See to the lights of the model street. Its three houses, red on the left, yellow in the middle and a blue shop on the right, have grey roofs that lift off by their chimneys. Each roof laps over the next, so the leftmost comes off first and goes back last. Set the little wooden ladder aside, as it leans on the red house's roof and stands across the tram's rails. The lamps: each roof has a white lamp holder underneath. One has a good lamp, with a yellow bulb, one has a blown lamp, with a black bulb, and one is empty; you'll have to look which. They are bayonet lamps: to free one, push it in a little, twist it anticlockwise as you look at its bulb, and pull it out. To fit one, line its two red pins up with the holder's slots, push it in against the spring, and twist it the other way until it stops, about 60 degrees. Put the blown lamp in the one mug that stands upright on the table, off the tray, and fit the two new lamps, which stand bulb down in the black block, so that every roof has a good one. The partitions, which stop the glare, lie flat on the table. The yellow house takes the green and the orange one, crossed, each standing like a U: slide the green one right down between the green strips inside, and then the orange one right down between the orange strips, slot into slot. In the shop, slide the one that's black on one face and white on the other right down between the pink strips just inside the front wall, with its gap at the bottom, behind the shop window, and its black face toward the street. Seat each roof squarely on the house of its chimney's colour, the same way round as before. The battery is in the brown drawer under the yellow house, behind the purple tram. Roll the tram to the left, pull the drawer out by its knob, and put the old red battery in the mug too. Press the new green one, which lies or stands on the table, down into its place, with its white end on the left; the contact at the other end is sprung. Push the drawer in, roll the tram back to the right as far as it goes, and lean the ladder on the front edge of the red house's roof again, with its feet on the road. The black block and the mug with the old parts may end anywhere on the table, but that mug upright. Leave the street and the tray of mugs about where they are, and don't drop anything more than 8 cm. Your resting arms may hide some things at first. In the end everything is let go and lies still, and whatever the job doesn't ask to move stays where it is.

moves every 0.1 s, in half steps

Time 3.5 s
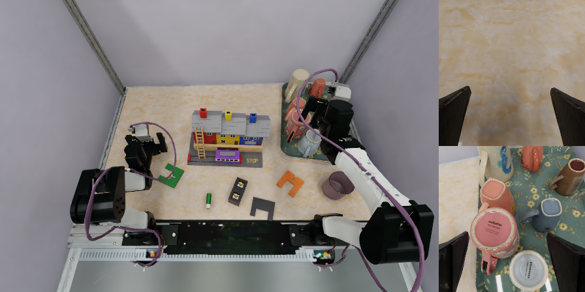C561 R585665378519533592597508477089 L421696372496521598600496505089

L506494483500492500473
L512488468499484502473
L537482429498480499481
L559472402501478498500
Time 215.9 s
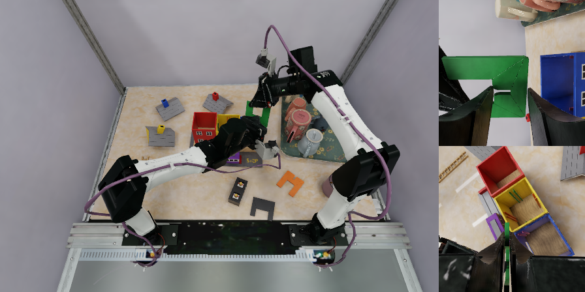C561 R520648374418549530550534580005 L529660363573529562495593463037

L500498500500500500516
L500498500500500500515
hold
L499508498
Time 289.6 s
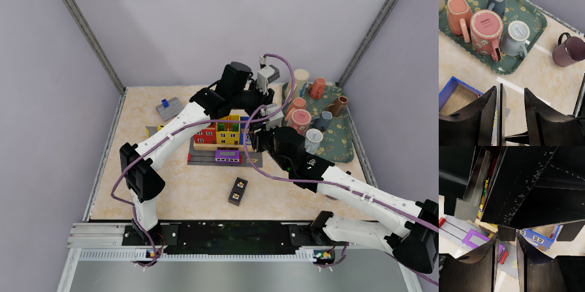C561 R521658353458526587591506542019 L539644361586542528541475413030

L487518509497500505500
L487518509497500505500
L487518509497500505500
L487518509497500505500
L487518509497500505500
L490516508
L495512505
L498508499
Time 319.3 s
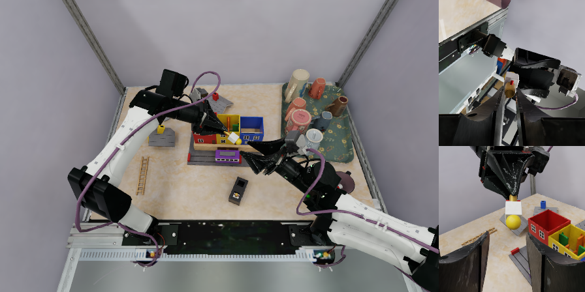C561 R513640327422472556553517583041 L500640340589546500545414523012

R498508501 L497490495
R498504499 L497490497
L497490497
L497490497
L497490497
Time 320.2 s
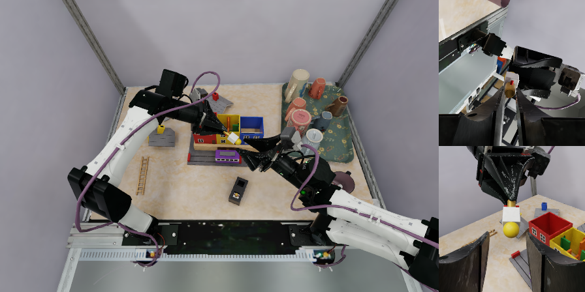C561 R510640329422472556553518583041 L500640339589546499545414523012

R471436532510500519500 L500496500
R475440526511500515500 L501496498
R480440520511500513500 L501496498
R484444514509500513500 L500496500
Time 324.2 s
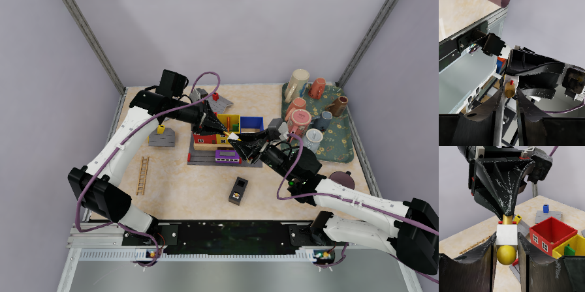C561 R503640335422473556552519583021 L500640340589545499544413523021

L501494498502500499519
R500494500 L499496498
R502492501 L499498498
R502492501 L497498497
R502492501 L497498497
R502492501 L498498493501502502500
R502492501 L496500491
R502492501 L480486491504504501500
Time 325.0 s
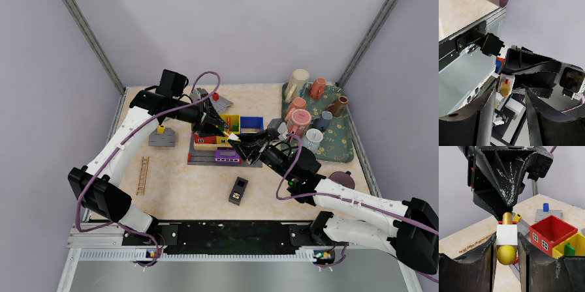C561 R503641335421474556553519583021 L500639340589545499544413523032

R502492501 L465472493506508502500
R502492501 L433472526514502508500
R502492501 L410474559525498515500
R502492501 L417548623540482537500
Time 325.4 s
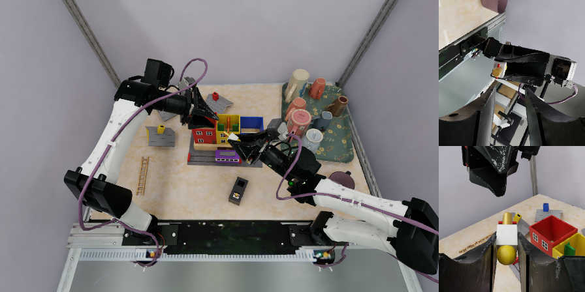C561 R503641335421474556553519583021 L491632346589545507544411515032

R502492501 L432620668549468558500
R500492500 L441650679552460571500
R502492501 L437640688557458577500
R500492500 L423602695563454576500
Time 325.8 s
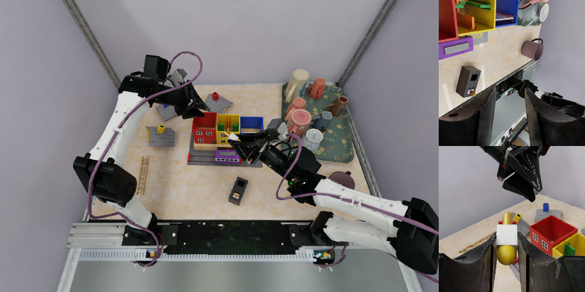C561 R503641335421474556553519583022 L484647364575561527561421509032

R500492500 L412572698567452575500
R500494500 L398544701569446576500
R500492500 L386522702569442576500
R501492498 L372526692565438577500
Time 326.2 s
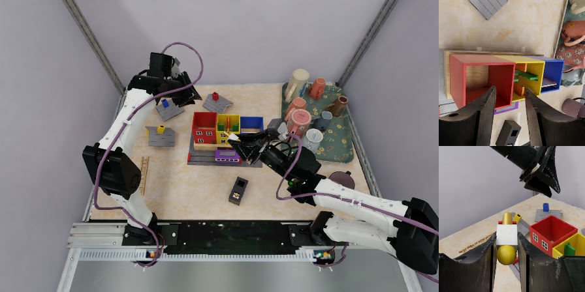C561 R503641335421474556553519583022 L472658391541568561583445506032

R501492498 L360534681561434578500
R500492500 L346530665559424577500
R501494498 L332530653557418577500
R501492498 L324542620555410574500
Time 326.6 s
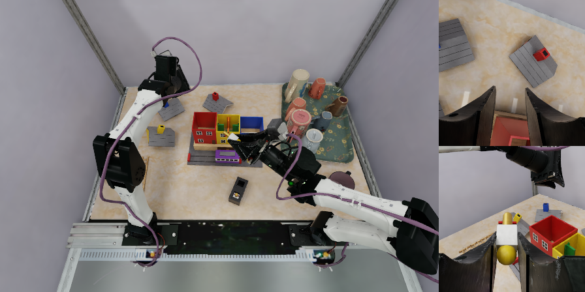C561 R503641335421474556553519583022 L458663410506559581592466518032

R501492498 L319548592554406570500
R501492498 L333576548542414560500
R501492498 L350592521532424552500
R501492498 L387588514518448536500
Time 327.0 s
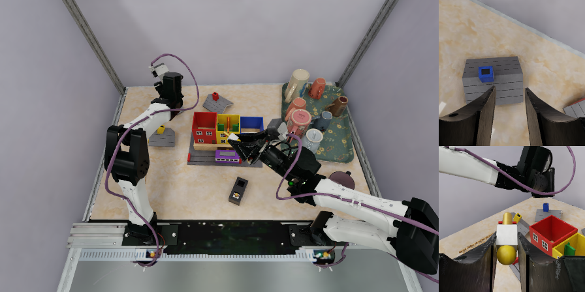C561 R503641335421474556553519583022 L436681419461539583588488547032

R501492498 L419576516508468525500
R501494498 L453546523505484514500
R501494498 L472530520502494509500
R500494500 L480528507494494509500
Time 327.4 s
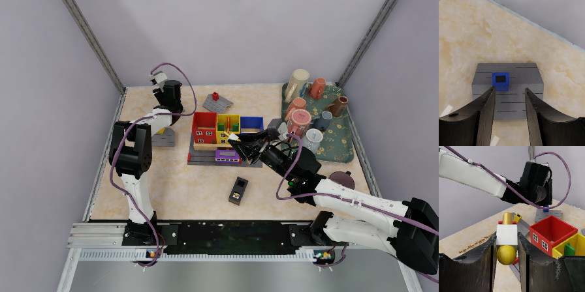C561 R503641335421474556553519583022 L431689421455536582585490551032

R500494500 L482534497487496509500
R500494500 L483532495487494511500
R500494500 L481528495489492512500
R500494500 L481524495491492510500
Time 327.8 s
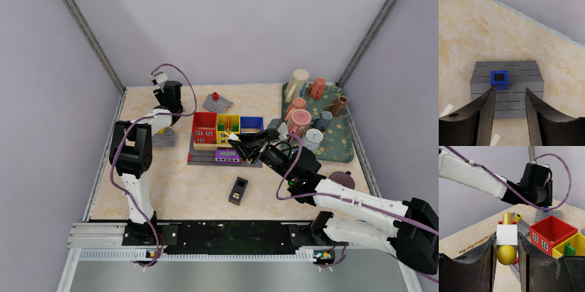C561 R503641335421474556553519583022 L431690421456537582586491550032

R500494500 L481522495491492510500
R500494500 L481520495491492510500
R500494500 L481520495491492510500
R500494500 L481520495491492510500
R500494500 L481520495491492510500
R500494500 L480520497491492510500
R500494500 L480518497493492511500
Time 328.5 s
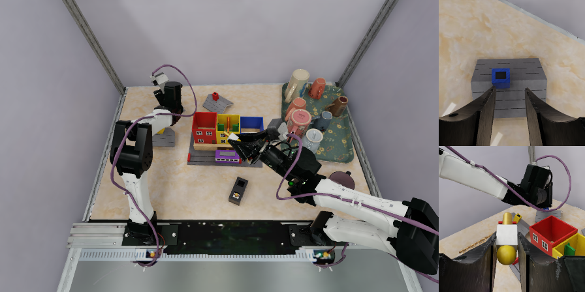C561 R503641335421474556553519583022 L431692421456538581586493551032

R500496500 L482508497496492509500
R500496500 L484496500498492506500
R500496500 L485492500501492504500
R500496500 L485492500501494504500
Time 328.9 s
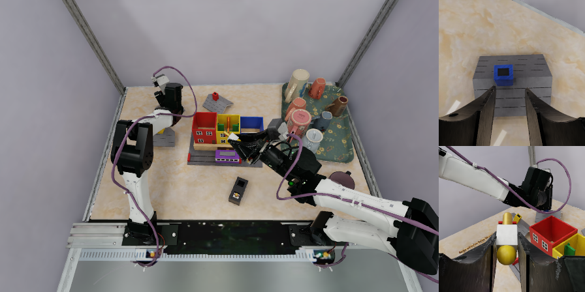C561 R503641335421474556553519583022 L430694420455540580586495551032

L487490503503494505500
L487490503503494505500
L487490503503494505500
L487490503503494505500
L487490503503494505500
L489490503503494503500
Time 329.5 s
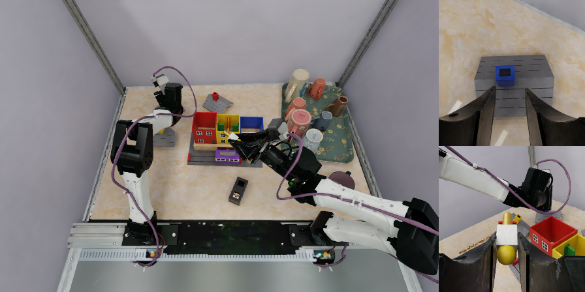C561 R503640335422473556552519583022 L430694420454540579586496551032

L491490504503494503500
L491490504503494503500
L491490504503494503500
L493490504
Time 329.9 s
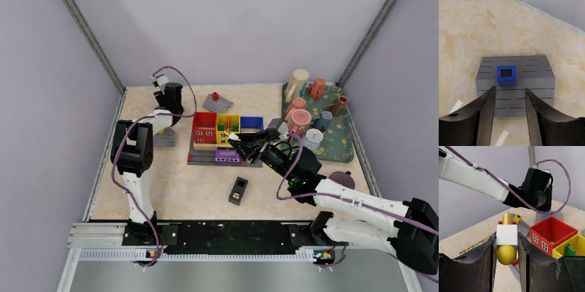C561 R503640335422473556552519583022 L429694420453539579585497552032

L493492504
L493490504
L493492504
L495490505
L493492504
L493490504
L495492505
L491484520510496501518
L489478536519496499518
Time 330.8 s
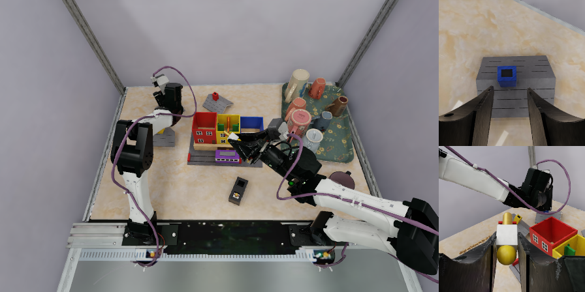C561 R503640335422473556552519583022 L429694421453539579585496552043

L483484549521496499513
L480488555521496499500
L481498549515498500500
L486506540513498499500
